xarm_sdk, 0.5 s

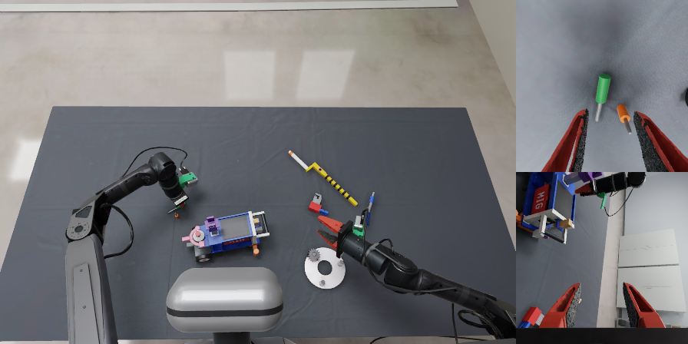R 353 -226 291, 65 68 -35, 39 10 91, 50. L 526 218 69, -6 -2 -100, -79 -61 6, 39. Camera 65 -30 1208, 45 -3 -89, -3 -100 2
right.set_servo_cartesian([352.6, -226.1, 290.7, 110.9, -11.7, 131.8])
right.set_gripper_position(436)
left.set_servo_cartesian([526.4, 217.5, 68.6, 176.3, 1.0, -52.7])
left.set_gripper_position(343)

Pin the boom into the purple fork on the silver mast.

right.set_servo_cartesian([352.6, -226.0, 290.7, 111.0, -11.6, 131.8])
right.set_gripper_position(441)
left.set_servo_cartesian([528.3, 221.6, 64.1, 178.3, 0.7, -54.9])
left.set_gripper_position(341)
